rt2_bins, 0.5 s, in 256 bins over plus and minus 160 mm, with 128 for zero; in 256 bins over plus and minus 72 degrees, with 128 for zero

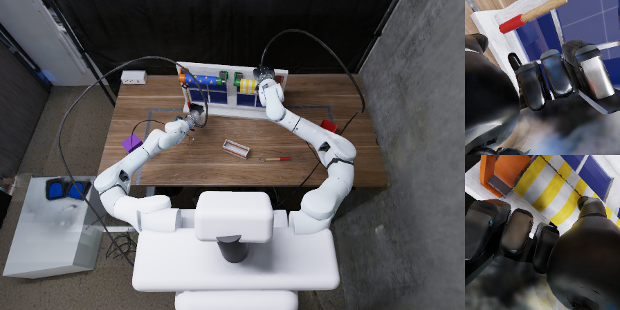R 716 -94 301, 29 -2 -96, -95 11 -29, 41, tips -25 -136 245, -24 -190 246, -5 -142 145, 20 -138 143, 37 -147 131. L 671 246 120, 68 51 -52, 62 -78 5, 31, tips -43 146 231, -43 187 229, -20 155 132, 0 156 130, 15 166 116. Camera -180 -10 1308, 46 2 -89, 2 -100 -2

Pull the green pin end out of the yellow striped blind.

0 114 130 128 127 128 109 214 128 128 128 128 128 128 128 128 128 128 128 128 128 128 128 128 128 128 128 128 128 164 128 128 128 128 128 128 128 128 128 128 128 128 128 128 128
